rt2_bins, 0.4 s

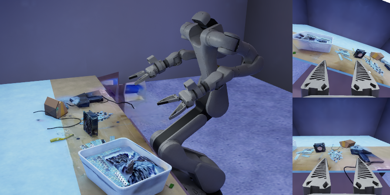R 353 -259 201, 92 -1 -38, -1 -100 0, 119. L 348 266 186, 91 0 -40, 12 -96 27, 119. Camera 969 1685 823, -32 -88 -34, -94 34 0

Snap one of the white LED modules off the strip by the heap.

0 166 180 114 115 148 171 37 142 123 121 146 129 90 29
